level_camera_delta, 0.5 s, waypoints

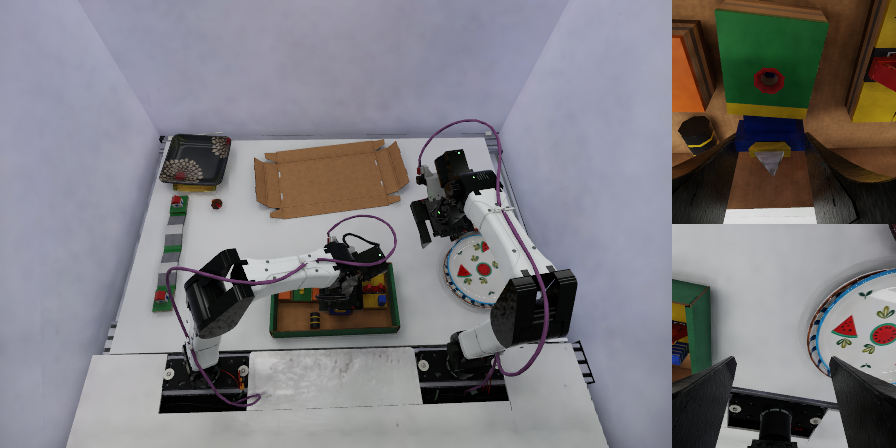R 254 801 438, -7 97 24, 97 1 26, 73. L 15 915 297, -1 99 14, 100 1 1, 51. Camera 953, 0 86 51, 100 -1 0

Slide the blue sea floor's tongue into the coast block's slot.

R500500500500500500499 L505501516500501498459
